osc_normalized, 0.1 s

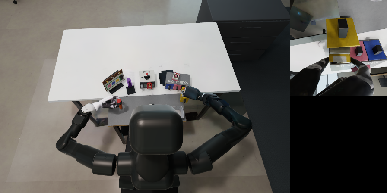R 502 -277 89, 65 -1 -76, 13 99 10, 43, tips 0 88 169, 0 149 180, -12 94 122, -29 102 125, -46 106 121. L 386 191 169, -43 -90 -2, 90 -43 2, 22, tips -2 108 157, -2 156 162, 11 110 106, 31 106 108, 49 108 108. Camera -92 20 1174, 46 0 -89, -2 -100 -1

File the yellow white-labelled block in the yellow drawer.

[-0.003, -0.002, -0.006, 0.000, 0.000, 0.000, 1.00, 0.000, 0.000, 0.000, 0.000, 0.000, 0.000, 0.000, 0.000, 0.000, 0.000, 0.000, 0.000, 0.000, 0.000, 0.000, 0.000, 0.000, 0.000, 0.000, 0.000, 0.000, 1.00, 0.000, 0.000, 0.000, 0.000, 0.000, 0.000, 0.000, 0.000, 0.000, 0.000, 0.000, 0.000, 0.000, 0.000, 0.000]
